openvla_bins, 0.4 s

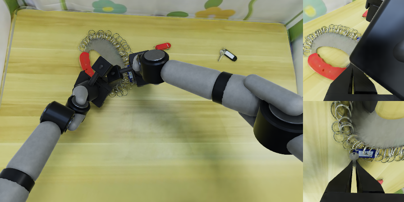R -33 -76 796, -10 24 96, -28 -94 21, 8. L -142 -65 776, 38 -37 85, 78 62 -8, 0. Camera 767, 11 -24 -96

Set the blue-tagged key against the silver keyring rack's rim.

121 129 127 128 128 128 0 128 128 128 128 128 128 0
